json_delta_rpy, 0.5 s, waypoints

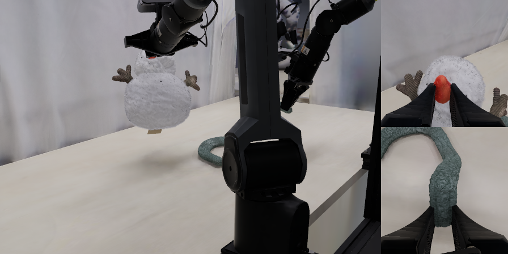R 248 -244 134, 39 7 -92, 20 -98 1, 19. L 467 20 273, 80 -46 -40, -51 -86 -2, 16. Camera -272 784 370, 61 -75 -26, -77 -63 0

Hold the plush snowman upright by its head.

{"right": {"position": {"x": 0.1, "y": 0.1, "z": 0.0}, "rotation": {"roll": 0.1, "pitch": 0.0, "yaw": -0.1}, "grip": 0.00}, "left": {"position": {"x": -3.4, "y": 23.1, "z": 8.0}, "rotation": {"roll": -8.4, "pitch": -11.0, "yaw": 11.7}, "grip": 0.00}}
